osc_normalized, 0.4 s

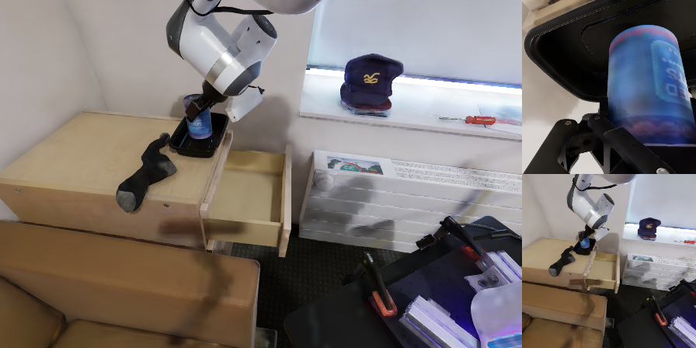R 766 289 100, 52 35 -78, -58 82 -2, 73. Camera 67 422 480, 67 -34 -66, -42 -91 5

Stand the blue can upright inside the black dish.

[-0.011, -0.009, -0.071, 0.002, 0.008, 0.006, 0.27]
